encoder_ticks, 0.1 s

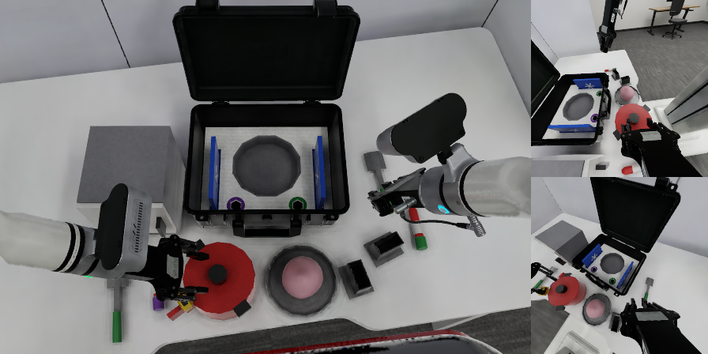R joints 35 71 -135 -115 47 63 45, 352 -176 197, 38 19 -90, 45 -89 0, 21. L joints -28 -86 123 75 -96 -62 86, 280 110 137, -3 -64 -77, -100 8 -3, 46. Camera 107 26 827, 42 -5 -91, -11 -99 0
2444,2856,507,734,2587,2760,2556,21,1732,1068,3449,2906,952,1345,3023,46

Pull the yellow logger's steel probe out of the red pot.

2444,2856,507,734,2587,2760,2556,22,1906,1097,3418,3011,940,1426,3023,46
